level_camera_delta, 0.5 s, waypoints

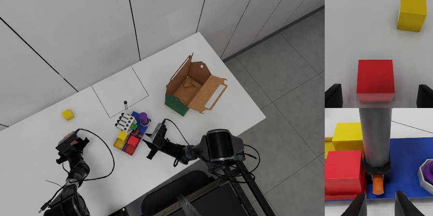R -80 967 165, -78 48 40, 47 1 89, 24. L -449 968 144, -51 60 61, 77 0 64, 66. Camera 1038, 0 95 31, 100 0 0

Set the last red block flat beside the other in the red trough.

R500503499500500499499 L498505499500499499501
